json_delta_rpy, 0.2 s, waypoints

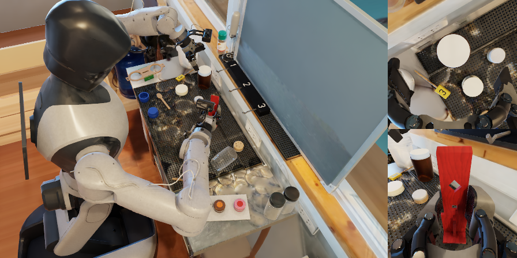R 496 37 126, 65 76 0, 76 -65 -1, 34. L 534 298 160, 50 -26 -82, -47 -88 0, 121. Camera 106 -749 1082, 22 58 -78, 93 -36 0

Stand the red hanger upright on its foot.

{"right": {"position": {"x": 0.0, "y": 0.0, "z": -10.0}, "rotation": {"roll": -0.1, "pitch": -0.1, "yaw": 0.0}, "grip": 0.00}, "left": {"position": {"x": 0.6, "y": -0.8, "z": 0.1}, "rotation": {"roll": -0.1, "pitch": 0.0, "yaw": 0.0}}}
